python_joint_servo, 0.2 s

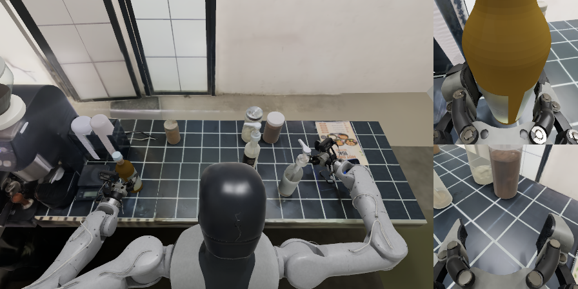R joints -129 6 124 -81 -7 -44 -3, 524 -419 135, 74 63 -24, 64 -77 0, 104. L joints 8 31 14 -130 11 1 20, 384 422 136, 98 -17 -14, -17 -99 0, 78. Camera -135 33 1117, 57 -1 -82, 0 -100 1
right.servo_j([-2.245, 0.111, 2.167, -1.421, -0.119, -0.761, -0.057])
right.gripper.move(0.104)
left.servo_j([0.147, 0.541, 0.239, -2.275, 0.191, 0.009, 0.354])
left.gripper.move(0.078)

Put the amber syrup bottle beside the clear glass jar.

right.gripper.move(0.105)
left.servo_j([0.134, 0.569, 0.206, -2.294, 0.172, -0.006, 0.314])
left.gripper.move(0.063)
